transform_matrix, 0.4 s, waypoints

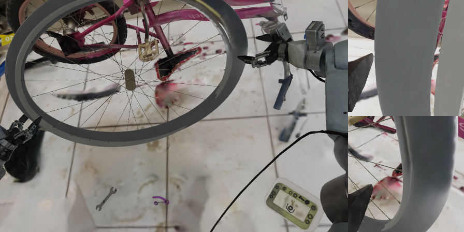R 722 -299 375, 53 73 -43, 78 -62 -9, 101. L 540 459 289, 85 -52 1, -49 -79 36, 90. Camera 159 -208 1068, 42 17 -89, 6 -99 -16
right matrix: 0.328 0.781 0.531 0.722 0.289 -0.618 0.731 -0.299 0.899 -0.086 -0.428 0.375; gripper: 0.101
left matrix: 0.178 -0.493 0.852 0.540 0.308 -0.794 -0.524 0.459 0.935 0.356 0.011 0.289; gripper: 0.090

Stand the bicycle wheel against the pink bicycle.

right matrix: 0.310 0.831 0.462 0.668 0.393 -0.554 0.733 -0.295 0.866 -0.045 -0.498 0.370
left matrix: 0.184 -0.476 0.860 0.534 0.306 -0.804 -0.510 0.455 0.934 0.357 -0.002 0.290; gripper: 0.050
